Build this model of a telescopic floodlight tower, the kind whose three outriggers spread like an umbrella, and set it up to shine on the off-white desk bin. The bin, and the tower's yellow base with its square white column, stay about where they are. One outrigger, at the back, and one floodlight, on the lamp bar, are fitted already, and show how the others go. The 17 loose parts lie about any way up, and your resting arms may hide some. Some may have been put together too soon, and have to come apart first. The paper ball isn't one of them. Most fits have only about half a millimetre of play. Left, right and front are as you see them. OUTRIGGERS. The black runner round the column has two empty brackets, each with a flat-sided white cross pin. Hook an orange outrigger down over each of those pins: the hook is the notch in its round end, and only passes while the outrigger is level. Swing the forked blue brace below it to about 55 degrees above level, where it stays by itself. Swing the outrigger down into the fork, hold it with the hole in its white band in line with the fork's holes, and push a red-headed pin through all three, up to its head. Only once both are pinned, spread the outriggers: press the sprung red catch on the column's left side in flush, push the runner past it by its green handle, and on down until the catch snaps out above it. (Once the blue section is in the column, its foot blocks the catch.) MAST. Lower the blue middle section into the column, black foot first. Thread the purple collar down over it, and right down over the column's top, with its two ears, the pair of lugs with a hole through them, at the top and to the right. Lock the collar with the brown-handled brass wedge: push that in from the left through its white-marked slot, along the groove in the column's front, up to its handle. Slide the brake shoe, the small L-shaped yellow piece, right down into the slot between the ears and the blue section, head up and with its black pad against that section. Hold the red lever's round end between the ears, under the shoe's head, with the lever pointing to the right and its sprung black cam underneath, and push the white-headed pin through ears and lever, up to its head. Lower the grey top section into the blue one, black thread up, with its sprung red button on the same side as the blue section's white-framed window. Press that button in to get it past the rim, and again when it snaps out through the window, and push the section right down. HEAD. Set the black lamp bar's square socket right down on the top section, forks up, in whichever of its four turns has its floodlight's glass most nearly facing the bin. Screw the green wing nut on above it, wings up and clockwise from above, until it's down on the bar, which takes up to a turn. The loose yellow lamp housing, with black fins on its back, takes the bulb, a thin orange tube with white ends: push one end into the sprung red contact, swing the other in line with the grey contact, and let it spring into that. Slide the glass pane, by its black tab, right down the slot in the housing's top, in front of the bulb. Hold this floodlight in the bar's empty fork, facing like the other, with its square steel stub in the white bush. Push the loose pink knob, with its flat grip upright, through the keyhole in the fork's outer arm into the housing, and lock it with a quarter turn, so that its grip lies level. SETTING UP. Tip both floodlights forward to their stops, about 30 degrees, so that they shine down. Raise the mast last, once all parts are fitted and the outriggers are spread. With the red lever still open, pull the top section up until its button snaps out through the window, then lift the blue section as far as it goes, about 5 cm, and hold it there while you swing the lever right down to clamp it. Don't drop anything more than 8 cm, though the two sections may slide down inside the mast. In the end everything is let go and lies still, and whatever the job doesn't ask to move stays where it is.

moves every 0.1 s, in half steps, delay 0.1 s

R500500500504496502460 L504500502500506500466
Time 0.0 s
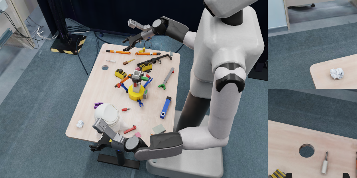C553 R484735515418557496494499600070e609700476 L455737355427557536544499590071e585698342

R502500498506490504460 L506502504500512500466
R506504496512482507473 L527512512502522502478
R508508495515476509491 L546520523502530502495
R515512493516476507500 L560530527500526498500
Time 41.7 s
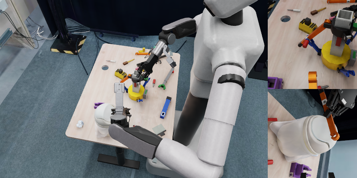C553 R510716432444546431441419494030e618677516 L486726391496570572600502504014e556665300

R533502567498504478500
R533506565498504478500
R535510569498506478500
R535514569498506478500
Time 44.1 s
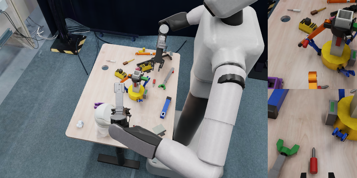C553 R538760483483564425402494518030e614671522 L486726391496570572600502504014e556665300

R500522502500500496500e482502503
R500518502e481498507
R500516506500500496500
R500514504
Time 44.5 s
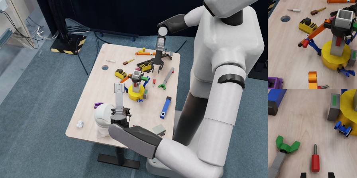C553 R538765484484565425402498519030e610674521 L486726391496570572600502504014e556665300

R500514500498502498500
R500514500498500496500
R500508500e488498505
Re493492508
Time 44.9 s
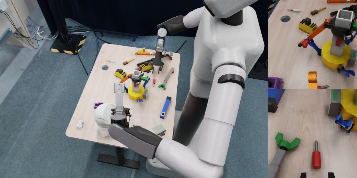C553 R538767483485564424402500519030e608675521 L486726391496570572600502504014e556665300

R502502504
hold
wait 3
R499512490502502500500
R496526478
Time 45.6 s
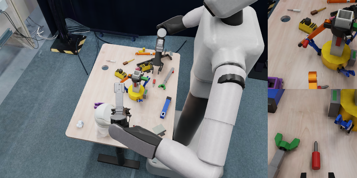C553 R537768484485565425402499520030e607675521 L486726391496570572600502504014e556665300

R499528466
R496524470498502500500
R495518480
R497516484
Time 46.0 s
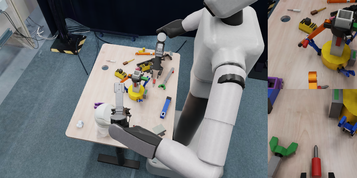C553 R537773478484564425402500520030e607678518 L486726391496570572600502504014e556665300

R497512486
R497510486
R499510488
R497510488
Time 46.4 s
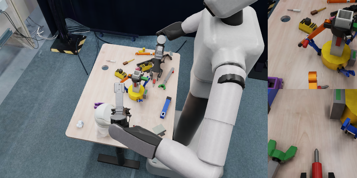C553 R536775475484564425402499520030e606680517 L486726391496570572600502504014e556665300

R497510488
R499506492
R500504496500502500486
R500504500500502500486
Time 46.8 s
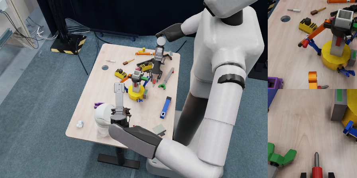C553 R536776474484564425402499521028e605681516 L486726391496570572600502504014e556665300

R502504500500500500481
R500502500500500500488
R500500500500500500492
R500500500500500500493
